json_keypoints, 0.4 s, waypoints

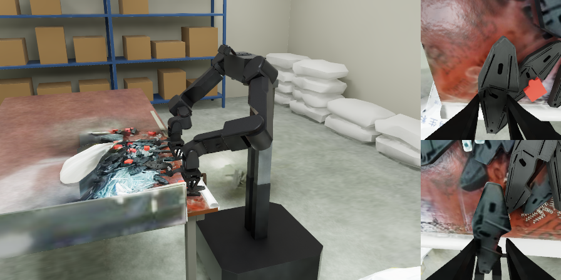R 463 -4 77, -1 2 -100, 4 -100 -2, 36. L 478 314 57, 1 -1 -100, -1 -100 1, 33. Base. Camera 853 1687 796, -30 -89 -34, -95 32 0
{"right": {"points": [463.7, -6.6, 197.0, 461.6, 23.5, 77.5, 463.7, -32.3, 76.5]}, "left": {"points": [477.0, 316.1, 177.1, 477.4, 288.1, 57.5, 477.8, 340.8, 56.8]}, "base": [0.0, 0.0, 0.000]}

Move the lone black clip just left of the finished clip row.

{"right": {"points": [468.6, 18.7, 172.0, 470.2, 43.5, 52.1, 471.1, -4.9, 51.9]}, "left": {"points": [473.4, 339.3, 155.1, 473.8, 316.3, 35.2, 472.8, 362.0, 35.1]}, "base": [-0.2, -0.2, 0.001]}
